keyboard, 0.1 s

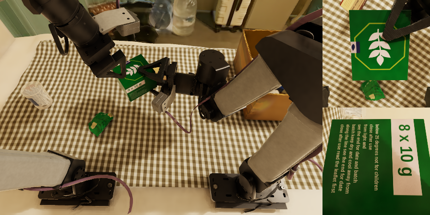R -49 376 336, -97 5 24, -7 -99 -9, 69. L -117 289 312, 28 94 22, 53 4 -85, 89. Camera 548, -1 85 53, 100 1 0

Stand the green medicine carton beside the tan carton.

R> x6 L> d3 f6 w3 i1 q1 j1
